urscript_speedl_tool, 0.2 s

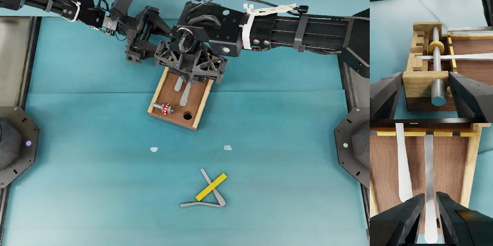R 11 608 292, 1 100 -2, 95 -2 -32, 7. L -37 633 401, 94 13 -32, -32 0 -95, 45. Camera 685, 0 96 28, 100 0 0

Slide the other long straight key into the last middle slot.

speedl(in_tool([0.000, 0.001, 0.015, 0.00, 0.01, 0.01]), a=5) # right
rq_move(255) # right
speedl(in_tool([0.000, 0.000, 0.000, 0.00, 0.00, 0.00]), a=5) # left
rq_move(255) # left
